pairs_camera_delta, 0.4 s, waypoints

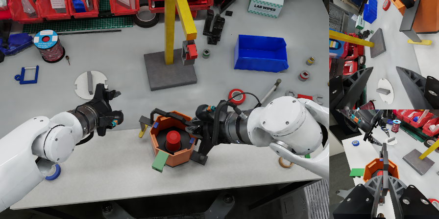R 65 43 757, -58 5 81, 46 -81 37, 9. L -141 -22 872, 38 -32 87, -4 93 36, 53. Camera 899, 0 -44 -90

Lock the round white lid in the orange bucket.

R: position x=-2 y=+6 z=-3 rotation rx=+1.6 ry=+0.4 rz=-0.6 grip=-9 | L: position x=-17 y=-13 z=+19 rotation rx=-2.0 ry=+3.7 rz=-16.9 grip=-1
